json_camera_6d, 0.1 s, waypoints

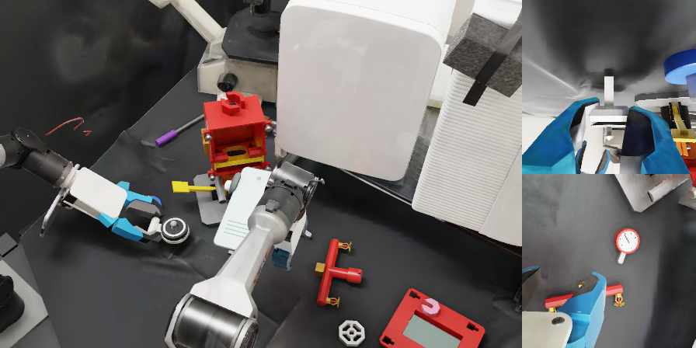R 58 137 1177, 1 34 94, 32 -89 32, 59. L -219 111 1287, 77 51 39, 18 -75 63, 32. Camera 1119, 0 -63 -78
{"right": {"position": [0.058, 0.137, 1.177], "rotation": [-0.946, -0.301, 0.118, 0.323, -0.891, 0.319], "gripper": 0.059}, "left": {"position": [-0.219, 0.111, 1.287], "rotation": [-0.617, 0.416, 0.668, 0.177, -0.754, 0.633], "gripper": 0.032}}

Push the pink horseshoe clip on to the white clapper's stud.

{"right": {"position": [0.108, 0.151, 1.164], "rotation": [-0.970, -0.172, 0.171, 0.224, -0.907, 0.357], "gripper": 0.058}, "left": {"position": [-0.219, 0.111, 1.287], "rotation": [-0.619, 0.414, 0.668, 0.176, -0.755, 0.631], "gripper": 0.000}}
